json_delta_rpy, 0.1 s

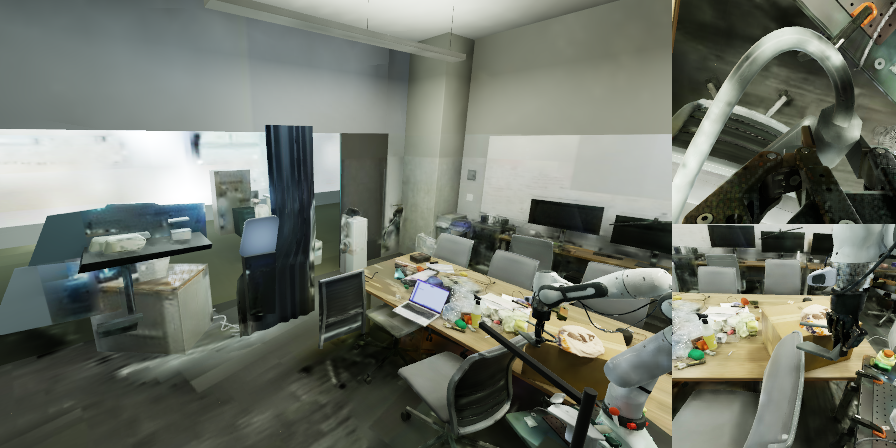R 320 126 273, -12 3 -99, -68 72 11, 29. Camera -878 1262 1215, 96 -12 -26, -12 -99 0

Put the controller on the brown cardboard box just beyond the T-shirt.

{"arm": {"position": {"x": 10.7, "y": -9.9, "z": 2.3}, "rotation": {"roll": 0.0, "pitch": 0.0, "yaw": -2.7}, "grip": 0.00}}
